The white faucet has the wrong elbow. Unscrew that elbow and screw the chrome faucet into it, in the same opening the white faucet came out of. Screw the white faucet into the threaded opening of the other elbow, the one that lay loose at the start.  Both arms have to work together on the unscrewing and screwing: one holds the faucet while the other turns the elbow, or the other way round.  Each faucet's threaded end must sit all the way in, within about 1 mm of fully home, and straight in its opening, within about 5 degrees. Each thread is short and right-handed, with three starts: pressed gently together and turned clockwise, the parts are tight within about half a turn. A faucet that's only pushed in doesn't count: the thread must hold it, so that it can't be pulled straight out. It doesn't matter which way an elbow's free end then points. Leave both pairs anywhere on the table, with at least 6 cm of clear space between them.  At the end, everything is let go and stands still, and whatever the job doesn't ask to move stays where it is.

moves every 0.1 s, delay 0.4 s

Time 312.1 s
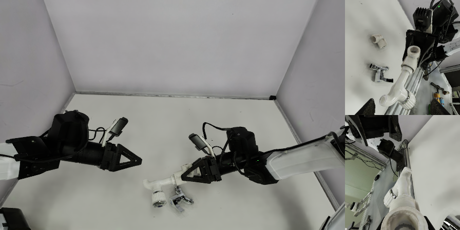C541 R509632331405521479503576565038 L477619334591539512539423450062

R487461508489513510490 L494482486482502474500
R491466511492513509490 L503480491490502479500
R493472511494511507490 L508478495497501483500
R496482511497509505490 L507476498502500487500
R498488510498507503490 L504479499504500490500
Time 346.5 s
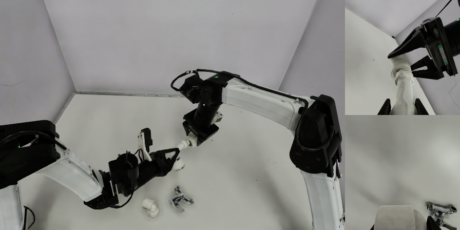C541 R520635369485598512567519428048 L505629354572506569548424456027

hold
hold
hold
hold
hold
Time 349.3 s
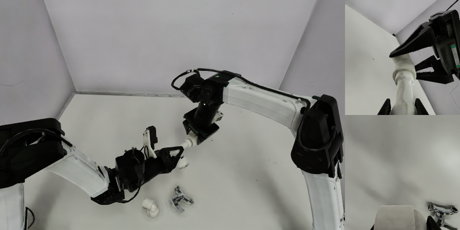C541 R520634370484598514567521428048 L508631357573508568548423458027

R499503498
R499503498
R499503498
R499503498
R499502498
R498502498
R498502499
R498502499
R498502498
R498502499
R498502499
R498502499
R498502498
R498502498
R498502498 L500500500504500504490
R498502498 L501500501508500508490
R498502498 L501500502514500513490
R499502498 L502500502518501517490
R499501498 L502500502522501521490
R499501498 L502499502524501522490
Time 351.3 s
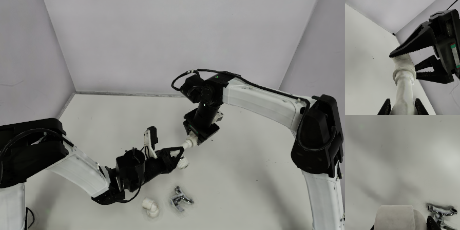C541 R521635370485598514567520428048 L509631357574509567548424457027

R499500499 L502498502527501525490
L502498502529501527490
L502497502536501533490
L502497502542501539490
L501497502547501543490
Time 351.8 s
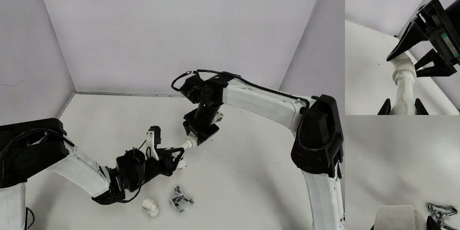C541 R520635370485598513567520428048 L509632357573509567559444443027

L502496501549501546490
L502496500551502547490
L502496499552501547490
L501496499545501541490
L501496499539500535490
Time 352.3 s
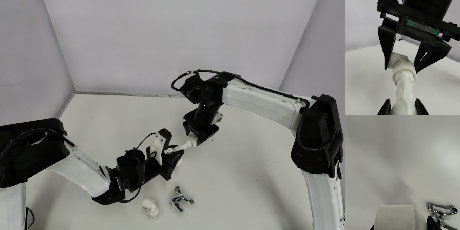C541 R520635370484598513567520428048 L508632358573508568568497427027

L500496500529499527490
L500496499523499521490
L500497499516499513490
L499497499510499509490
L500497499507498505490
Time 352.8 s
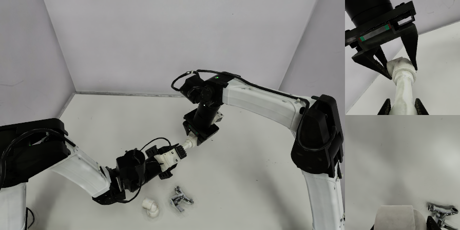C541 R520635370484598513566520428048 L508632358573507569551561440027

L500497499505498504490
L500497498505499504490
R501501498 L500497499505499504490
L500497499505499504490
L500497498505499504490
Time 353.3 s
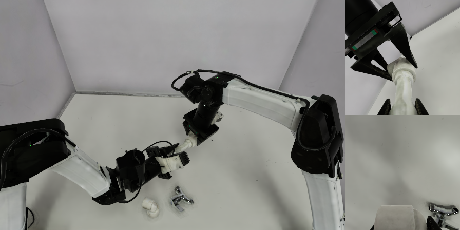C541 R520635370484598513566521428048 L508632358572506569544573448027

L500497498505499504490
L500497498505499504490
L500497498505499504490
L500497498505499504490
L500497498505499504490
L500498498504499503490
R502501498 L501498498503500503490
R502501497 L501498497503500503490
R502501497 L501498497503500503490
R502501497 L501498498503500503490
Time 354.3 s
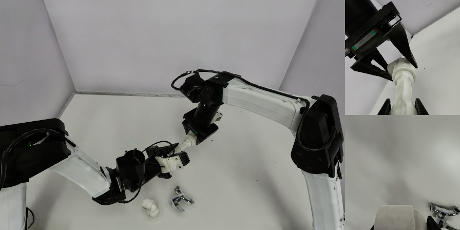C541 R519635371483598514567522429048 L508631358571506570543575450027

R502501497 L501498498503501503490
R503501498 L501498498503501503490
R503501498 L502498497503501503490
R502501497 L502498497503501502490
R503501497 L502498498503501502490
R503501497 L502498497503501503490
R503502497 L502498497503501502490
R503502497 L501499499499501499490
R503501497 L500500500496500496490
R503502497 L501500500496500496535
R503502497 L501500500496500496535
R502502498 L500500500496500496533
R500500504 L500500500496500496500
R499499508502502501490 L500500500496500496500
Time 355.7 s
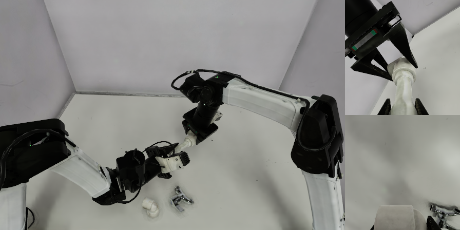C541 R519635371483597514567522429048 L508631358571506570543575450027

R499499510503502501490 L501500500496500496500
R499499511503502501490 L501500500496500496500
R498499511504502501490 L500500500497500496500
R498499511504502501490 L500500500497500496500
R498500512504502501490 L497500496497500496500
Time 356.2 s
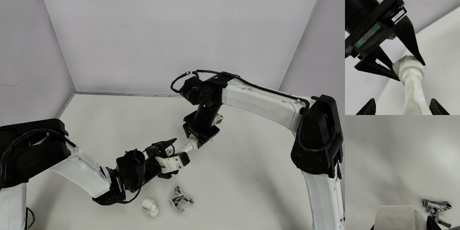C541 R520635367485599509568517429048 L508631358571506570543575450061

R498500511504502501490 L493499492496500496500
R498500512504502501490 L481499481496500497500
R498500511504502501490 L470499470496500497500
R498502515504500503490 L462499459491502504500
R498504518505498504490 L462496456486503510500
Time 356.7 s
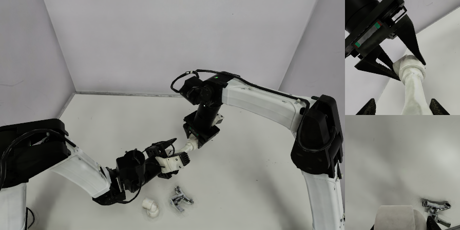C541 R520635367485599509568516428048 L508631358571506570544575450061

R499512528506492509490 L471503462480504519500
R499519536507487512490 L478520469474504529500
R502530551508480517490 L482544473469504540500
R503532563511476522490 L485556473466505546500
R499539564512473524490 L482555468464507548500
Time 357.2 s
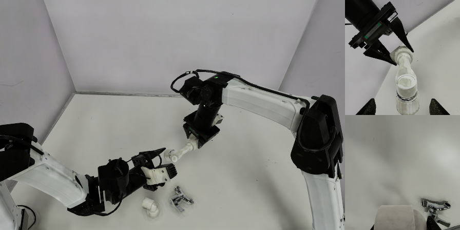C541 R520635367485598508569517429048 L498628346573512567537575446061

R497550559511472523490 L477550463463507547500
R494552543509477518490 L473548461463507547500
R492548531509482514490 L469551459463506548500
R493534520508488510490 L465551459464506548500
R493523517508493508490 L462544459465505547500
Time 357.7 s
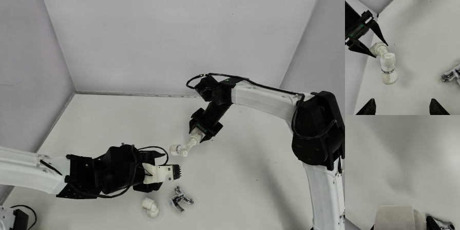C541 R523644381465593506577533445048 L496631340564553556508568427061

R496519516507496506490 L463535462469503542500
R499520515506498504490 L464528463472503538500
R501522513504499503490 L465527467476502532500
R502523513503500502490 L467527471479501527500
R503523512503500502490 L472523477484500520500
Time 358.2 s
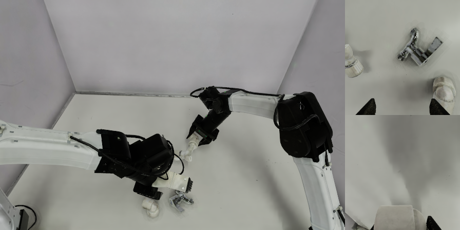C541 R522657386453588502581543460048 L495642331533591526474535410061

R503522511503500502490 L477518482488499514500
R503519511503500502490 L482508486492498509500
R503516512503500502490 L486503488494498507500
R503515512503500502490 L486502489494498507500
R503514512503500502490 L486502489494498507500
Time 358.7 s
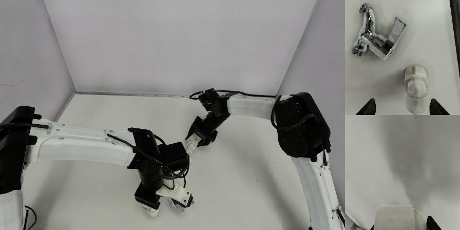C541 R521660387452588503581545461048 L490652325506600507463509407061

R503513512503501503490 L486502489494498506500
R503513512503501503490 L487502490494498506500
R503513512503501502490 L487502490494497506500
R504513511503501502490 L487502490494497506500
R504513511503501502490 L487502490494497506500
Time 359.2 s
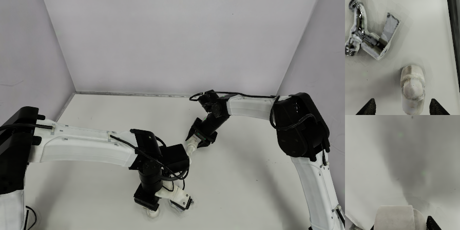C541 R521661387453588502581545461048 L489653324504600506463507407061

R504513511503501502490 L487502490494497506500
R504513511503501502490 L487502490494497506500
R504512511503501502490 L487502490495497506500
R504512511503501502490 L488502491495497506500
R504512511503501502490 L490502493496498505500
R504512511503501502490 L492501495497497504500
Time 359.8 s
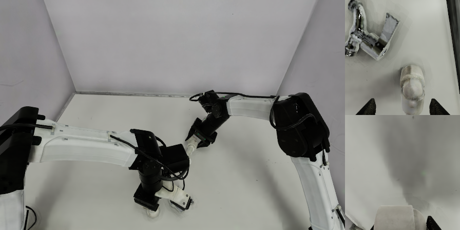C541 R521661387452588503581545462048 L489653324504600505462506408061

R503512511503501502490 L494501496498497503500
R503512511503501502490 L494500496498498503500
R503511511503501502490 L494500496498497503500
R503511511503501502490 L494500496498497503500
R504511511503501502490 L495500496498497503500
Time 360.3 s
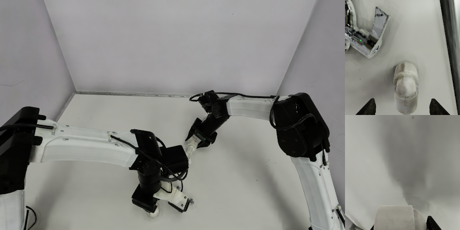C541 R521661387452588503581545462048 L487653323501600502462503407061

R504511511503501502490 L495500496498497503500
R503511511503501502490 L495500497498497502500
R503512511503501502490 L495500497498498502500
R503512511503501502490 L495500496498498502500
R504511511503501502490 L495500496498498502500
R504514514503501502490 L496504496498498502500
R505516516503501502490 L498508496498498502500
R505515515503501502490 L498518496498498502500
R504513513503501502490 L498528496498498502500
R503508513504501502490 L497532495499498502500
R502506512504501503490 L494533495499498502500
R503506512504501503530 L495526495
R503506512504501503530 L496519496
R503506512504501502528 L496513496
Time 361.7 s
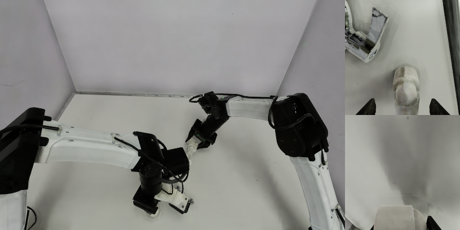C541 R521663387453588502581544461048 L488657323501600501462502407061

R504507512504501502500 L495510495499498502500
R505502511504501502500 L493509494498498503500
R506498511504501502500 L492508494498498504500
R509486507505499501500 L491508494498498504500
R512474502506498500500 L492507494498498503500
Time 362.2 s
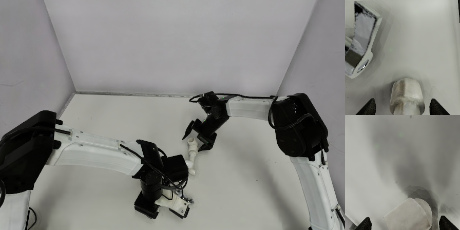C541 R521662387452588502580545461076 L488663323502600502462502407061

R511468490510493499500 L492506494498498503500
R509466482513490498500 L492506494498498503500
R507474480514490497500 L492506494498498503500
R504486482513490496500 L492506494498498503500
R502497485512491496500 L492506494498498503500
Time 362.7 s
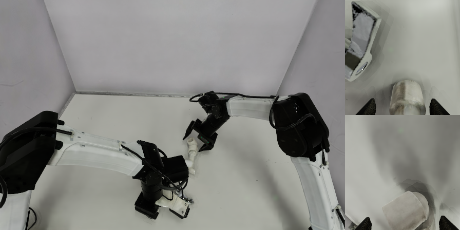C541 R521660386452588501581545463076 L488664323501600502462502407061

R503502489511492496500 L492506495498498503500
R503501496511494497500 L494504496
R501497502512495498500 L497502497
R500495505513496499500 L498501498
R501496504512496500500 L498501499
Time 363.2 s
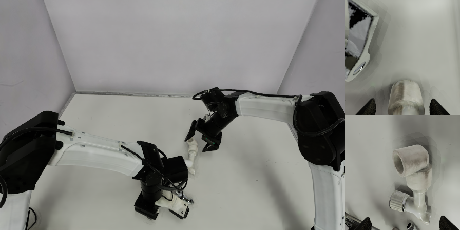C541 R523651375454589502586545476076 L488664322501600501463501407061

R501497504511496500500 L498501499
R501497506511497500500 L498501499
R500497507511497500500 L498501499
R500498507510498500500 L498501499
R501498509510498500500 L498501499
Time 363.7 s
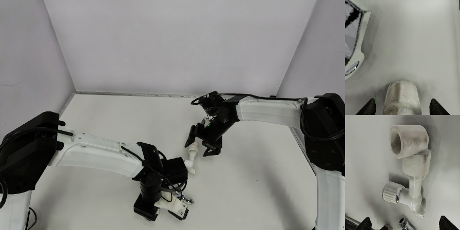C541 R523651370456590503589543484076 L487665322500600500464500407061

R501499511509499500500
R502499512508500501500
R501499512508500501500
R501499512508500501500
R501499512508500501500
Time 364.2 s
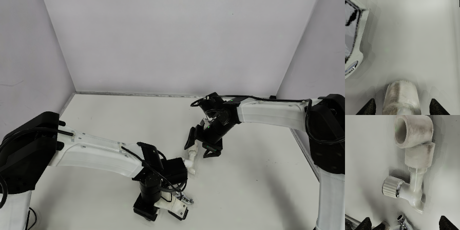C541 R522650368457590504589543488076 L487665322500600500464500407061

R501499512508500501500
R501499512508500501500
R501499512508500501500
R501498511507500501500
R500497510505500501500
R499498508504501501500
R499499505
R499499505
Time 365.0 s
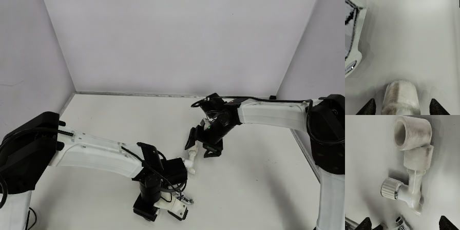C541 R523651368457590506590543490076 L487665321499600500464500407061

R500499504
R500499503
R500499503
R500499503
R500500503
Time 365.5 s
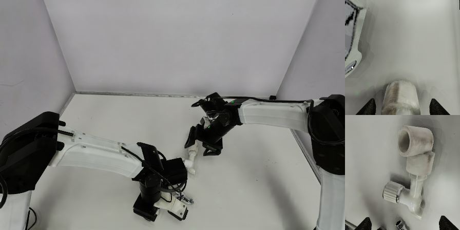C541 R523650370457590509590544492076 L487665321499600500464500407061

R500500503
R500500503
R501500503
R501500503
R500500502
hold
L500500500500500500460
R500500502 L500500500500500500460
R501500502 L500500500500500500460
L500500500500500500463
L500500500500500500463
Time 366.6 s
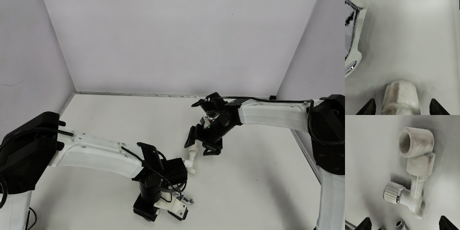C541 R523650370457590510589544492076 L487665321499600500464500407055

L500500500500500500463
R499500496501498500500 L500495500
R498500490502496499500 L500490500
R495501476506491497500 L499476501500500499490
R491501465510486495500 L499461501500499497490
